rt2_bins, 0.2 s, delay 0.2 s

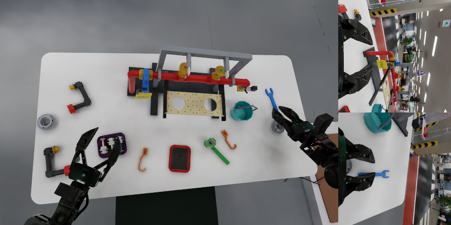R 511 -450 43, 82 17 -55, 21 -98 1, 28. L 419 268 180, 90 -43 -10, -44 -90 -1, 65. Camera 306 191 850, 24 -17 -95, -7 -98 16

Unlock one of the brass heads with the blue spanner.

0 129 128 127 129 128 127 176 128 128 128 128 128 128 79
